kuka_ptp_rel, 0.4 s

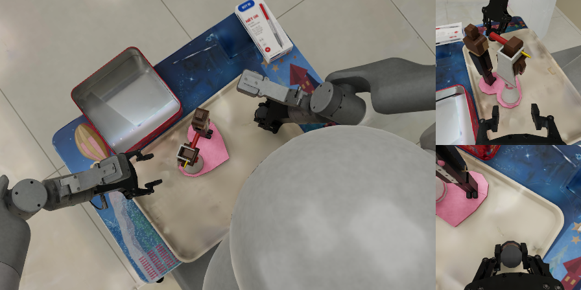R joints 3 54 -63 -107 50 27 -21, 257 -157 79, 38 28 -88, 59 -81 0, 28. L joints -51 47 100 -71 -35 -28 -51, 286 114 155, -23 -79 -57, -96 28 0, 48. Camera 107 74 1241, 13 -9 -99, -59 -81 0

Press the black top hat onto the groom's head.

R: PTP_REL {A1 10.63, A2 9.32, A3 0.04, A4 -12.31, A5 -3.28, A6 12.34, A7 15.15}
R: GRIP(17.1)
L: GRIP(48.0)
